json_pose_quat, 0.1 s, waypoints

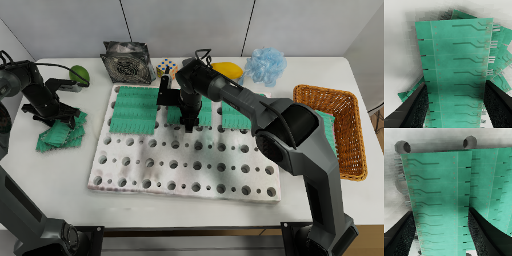R 366 1 57, 10 4 -99, 99 -8 10, 60. L 357 406 36, -9 1 -100, -12 -99 0, 60. Camera -17 2 730, 45 -1 -89, -2 -100 0
{"right": {"position": [0.366, 0.001, 0.057], "rotation": [0.021, 0.734, 0.677, 0.050], "gripper": 0.060}, "left": {"position": [0.357, 0.406, 0.036], "rotation": [0.005, -0.997, 0.062, 0.046], "gripper": 0.060}}

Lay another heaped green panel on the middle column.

{"right": {"position": [0.366, 0.000, 0.057], "rotation": [0.020, 0.736, 0.674, 0.052], "gripper": 0.080}, "left": {"position": [0.358, 0.406, 0.038], "rotation": [0.009, -0.997, 0.066, 0.042], "gripper": 0.054}}
